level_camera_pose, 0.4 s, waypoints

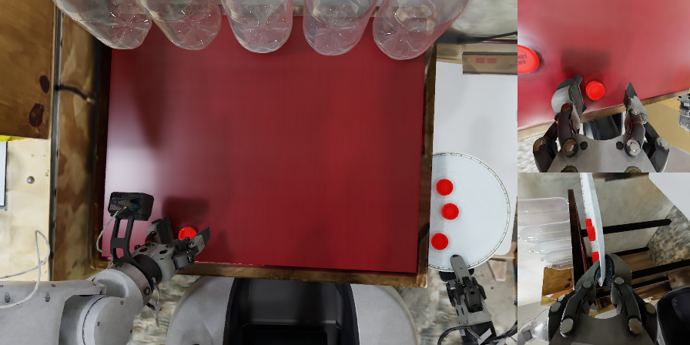R 284 1075 -133, -22 26 94, 5 97 -25, 6. L -177 985 -81, 40 81 42, 90 -44 0, 61. Camera 1018, -6 100 2, 100 6 0
R571769217478526594505597475006 L456746230540581542590456500061

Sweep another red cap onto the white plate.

R571769217478526594505597475000 L458746230540581543589455500060
